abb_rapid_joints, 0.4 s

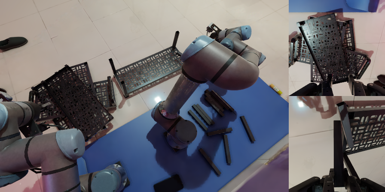R joints 15 -71 101 -117 -44 -66, 465 -694 200, 69 22 -69, 3 94 33, 22. L joints 71 -126 112 -102 -80 -15, 377 290 421, 45 2 -89, 1 100 3, 36. Camera -2 24 1003, 34 -20 -92, -51 -86 0
T_ROB_R: MoveAbsJ [14.9,-70.8,100.6,-116.7,-44.1,-66.1], vmax, fine, tool0;
T_ROB_R: g_MoveTo 21.9;
T_ROB_L: MoveAbsJ [71.1,-125.5,112.4,-102.0,-80.4,-14.8], vmax, fine, tool0;
T_ROB_L: g_MoveTo 36.2;

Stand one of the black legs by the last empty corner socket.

T_ROB_R: MoveAbsJ [12.5,-74.6,108.8,-125.5,-39.7,-69.9], vmax, fine, tool0;
T_ROB_R: g_MoveTo 0.4;
T_ROB_L: g_MoveTo 36.4;
